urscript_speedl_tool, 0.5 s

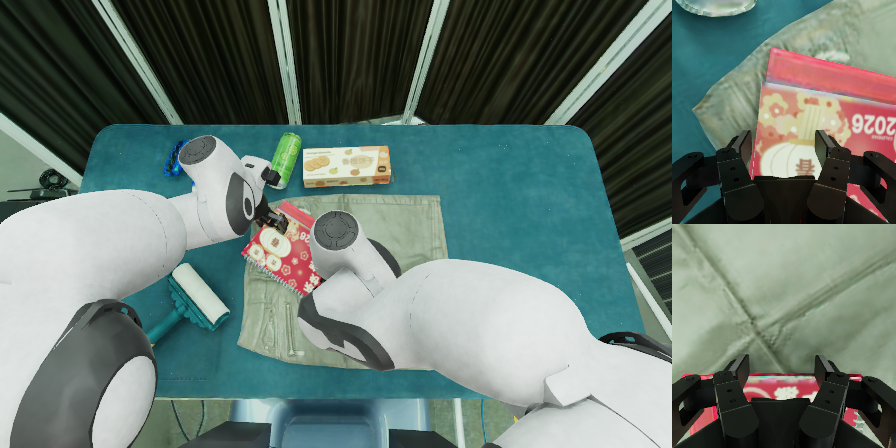R 0 845 189, 0 100 0, -57 0 -82, 60. L -158 840 318, 22 97 -5, 89 -22 -39, 56. Camera 867, 0 93 36, 100 0 0

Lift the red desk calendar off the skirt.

speedl(in_tool([0.000, 0.000, 0.000, 0.00, 0.00, 0.00]), a=5) # right
rq_move(76) # right
speedl(in_tool([0.007, 0.006, -0.032, -0.29, -0.27, -0.07]), a=5) # left
rq_move(87) # left
